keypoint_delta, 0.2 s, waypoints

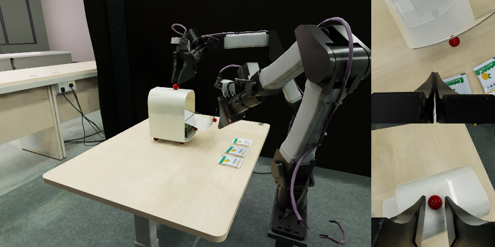R -36 170 958, -59 38 -71, -77 -1 64, 29. L 126 308 829, -56 57 60, 74 2 67, 0. Camera 419, 0 34 94, 100 0 0

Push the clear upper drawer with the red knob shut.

R495516500499502502507504496 L499487512509480521507481524
